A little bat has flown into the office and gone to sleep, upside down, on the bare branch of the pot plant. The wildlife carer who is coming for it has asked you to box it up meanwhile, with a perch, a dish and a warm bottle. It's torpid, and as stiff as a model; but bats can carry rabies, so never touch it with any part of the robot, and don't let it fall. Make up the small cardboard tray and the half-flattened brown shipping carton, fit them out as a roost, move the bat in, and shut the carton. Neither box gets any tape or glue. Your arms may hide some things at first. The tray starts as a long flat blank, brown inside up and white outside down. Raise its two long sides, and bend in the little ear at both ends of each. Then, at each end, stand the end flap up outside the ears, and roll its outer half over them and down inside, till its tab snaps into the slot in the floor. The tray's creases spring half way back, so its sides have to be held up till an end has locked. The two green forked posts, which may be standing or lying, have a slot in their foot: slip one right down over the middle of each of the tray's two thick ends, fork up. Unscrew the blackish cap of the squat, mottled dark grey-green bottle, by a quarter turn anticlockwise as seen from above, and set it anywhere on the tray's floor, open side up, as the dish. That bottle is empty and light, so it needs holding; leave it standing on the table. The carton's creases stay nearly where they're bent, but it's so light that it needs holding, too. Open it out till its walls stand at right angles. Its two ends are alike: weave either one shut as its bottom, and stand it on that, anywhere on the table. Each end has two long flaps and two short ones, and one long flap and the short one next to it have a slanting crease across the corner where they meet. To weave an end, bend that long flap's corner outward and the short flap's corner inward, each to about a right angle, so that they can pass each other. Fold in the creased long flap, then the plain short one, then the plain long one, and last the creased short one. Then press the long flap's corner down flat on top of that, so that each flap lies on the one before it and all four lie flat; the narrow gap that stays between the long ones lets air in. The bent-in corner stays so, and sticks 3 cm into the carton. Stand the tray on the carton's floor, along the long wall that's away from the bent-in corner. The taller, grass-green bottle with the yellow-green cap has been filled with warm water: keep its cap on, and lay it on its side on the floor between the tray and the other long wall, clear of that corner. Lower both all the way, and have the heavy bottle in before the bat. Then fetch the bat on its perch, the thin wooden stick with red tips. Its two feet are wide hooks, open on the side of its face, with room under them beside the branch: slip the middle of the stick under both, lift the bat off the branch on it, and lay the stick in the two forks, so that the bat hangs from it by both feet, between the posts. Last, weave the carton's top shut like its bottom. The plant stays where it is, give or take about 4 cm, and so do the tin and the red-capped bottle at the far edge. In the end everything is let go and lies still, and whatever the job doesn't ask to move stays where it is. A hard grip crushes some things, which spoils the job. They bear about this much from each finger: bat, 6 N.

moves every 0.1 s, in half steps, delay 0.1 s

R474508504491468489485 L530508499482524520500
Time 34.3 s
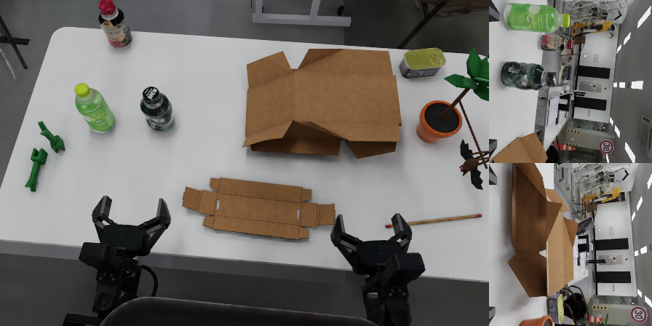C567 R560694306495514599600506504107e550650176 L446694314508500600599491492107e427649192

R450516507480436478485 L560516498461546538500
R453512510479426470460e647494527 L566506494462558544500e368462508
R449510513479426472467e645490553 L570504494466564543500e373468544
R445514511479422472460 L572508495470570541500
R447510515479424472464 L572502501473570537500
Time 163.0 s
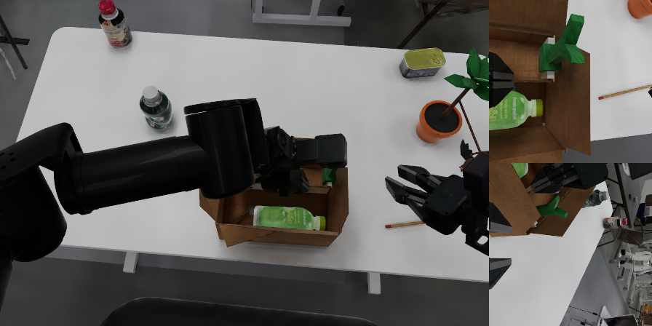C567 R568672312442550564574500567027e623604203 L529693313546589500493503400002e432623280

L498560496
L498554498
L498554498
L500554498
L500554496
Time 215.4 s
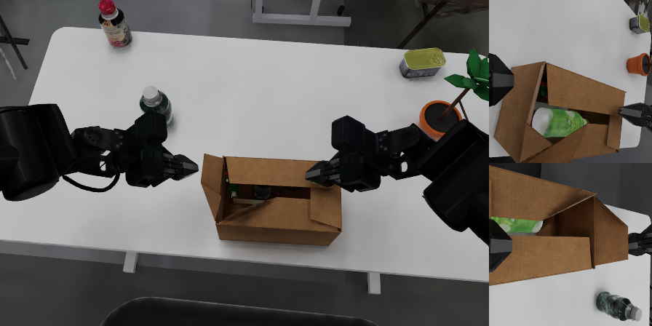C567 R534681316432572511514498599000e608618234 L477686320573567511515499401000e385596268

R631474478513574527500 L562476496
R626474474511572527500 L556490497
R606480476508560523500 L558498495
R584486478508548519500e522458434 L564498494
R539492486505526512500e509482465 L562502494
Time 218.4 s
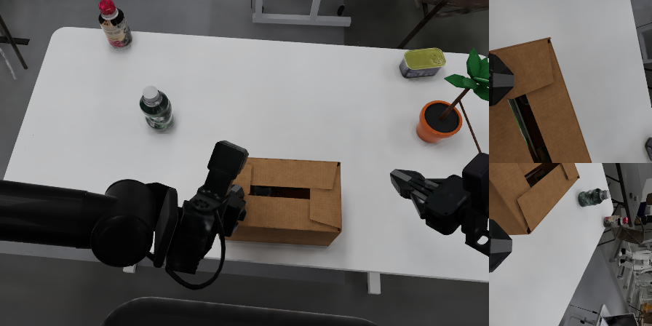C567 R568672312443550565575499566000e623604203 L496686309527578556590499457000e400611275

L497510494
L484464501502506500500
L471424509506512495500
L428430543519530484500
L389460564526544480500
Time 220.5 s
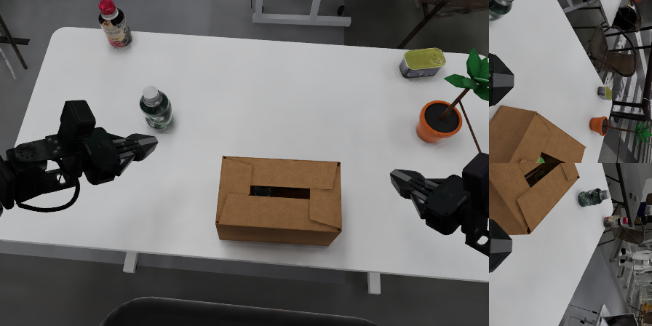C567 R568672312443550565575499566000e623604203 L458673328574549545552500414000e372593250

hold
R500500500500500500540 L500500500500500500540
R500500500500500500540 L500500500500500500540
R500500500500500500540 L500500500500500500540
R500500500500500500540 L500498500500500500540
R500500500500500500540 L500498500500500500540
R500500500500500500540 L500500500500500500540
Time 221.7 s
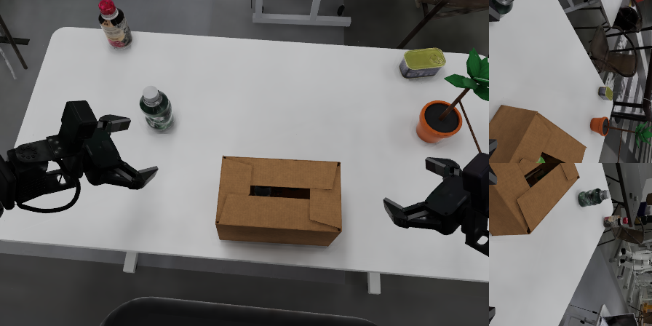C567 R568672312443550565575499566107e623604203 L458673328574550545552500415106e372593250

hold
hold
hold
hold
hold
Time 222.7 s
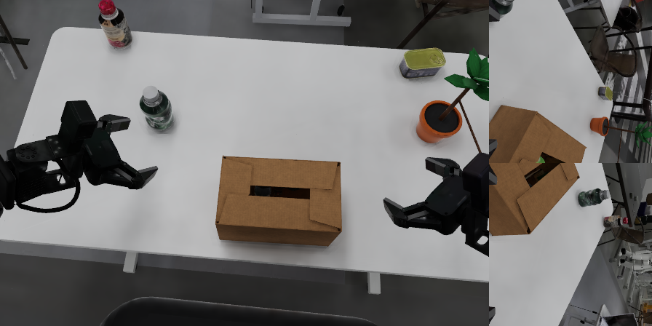C567 R568672312443550565575499566107e623604203 L458673328574550545552500415106e372593250

hold
hold
R500500500
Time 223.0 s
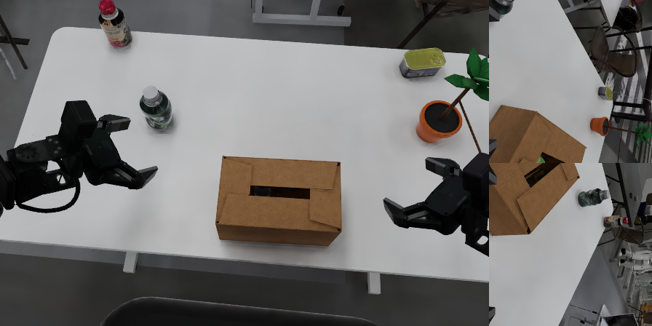C567 R568672312443550565575499566107e623604203 L458673328574550545552500415106e372593250

done
